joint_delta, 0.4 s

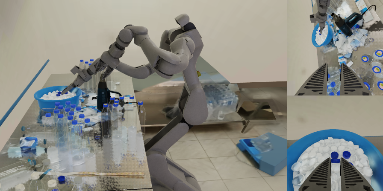R joints -44 0 12 -88 -18 -60 19, 630 -334 100, 79 -4 -61, -5 -100 0, 29. L joints 9 76 37 -151 -18 52 -63, 337 93 346, 49 -41 -77, -78 19 -60, 40. Base. Camera 218 1819 845, -7 -94 -34, -100 8 0

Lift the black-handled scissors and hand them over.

R495499500492500498503512 L500500500500500500500502
